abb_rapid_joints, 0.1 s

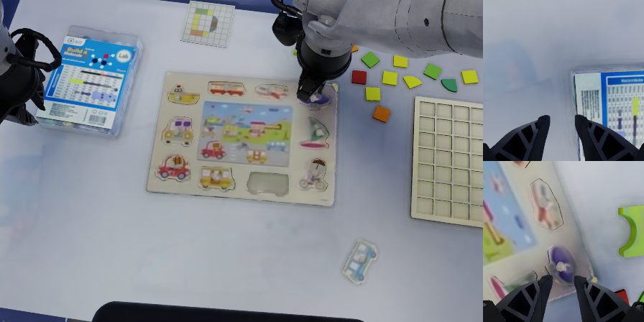R joints 20 -81 -58 -75 93 40 26, 478 -103 68, 4 -1 -100, 92 -39 4, 24. L joints -46 -60 92 -99 129 3 37, 379 333 104, 0 0 -100, 98 -18 0, 24. Camera 81 -4 794, 33 2 -94, 7 -100 0
T_ROB_R: MoveAbsJ [20.0,-80.9,-58.2,-74.6,93.0,40.1,25.6], vmax, fine, tool0;
T_ROB_R: g_MoveTo 23.6;
T_ROB_L: MoveAbsJ [-45.8,-60.0,92.1,-98.5,128.9,3.3,36.8], vmax, fine, tool0;
T_ROB_L: g_MoveTo 23.9;

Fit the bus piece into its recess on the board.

T_ROB_R: MoveAbsJ [21.4,-80.7,-58.2,-75.3,93.1,40.6,26.2], vmax, fine, tool0;
T_ROB_L: g_MoveTo 23.6;
